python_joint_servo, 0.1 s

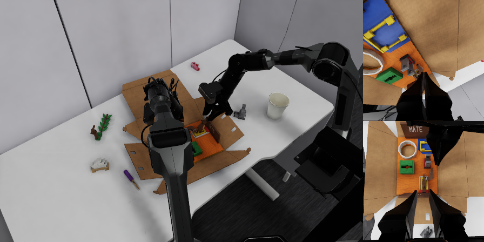R joints 22 110 -75 29 49 -74, 352 -75 100, 8 46 -88, 98 -20 -2, 27. L joints -27 131 -108 -24 62 -68, 412 7 76, 0 -40 -92, 76 -60 26, 0. Camera -128 424 879, 51 -40 -76, -62 -79 0
right.servo_j([0.389, 1.912, -1.305, 0.504, 0.858, -1.291])
right.gripper.move(0.027)
left.servo_j([-0.476, 2.281, -1.878, -0.414, 1.078, -1.182])
left.gripper.move(0.000)

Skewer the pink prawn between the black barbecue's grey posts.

right.servo_j([0.385, 1.901, -1.311, 0.499, 0.862, -1.286])
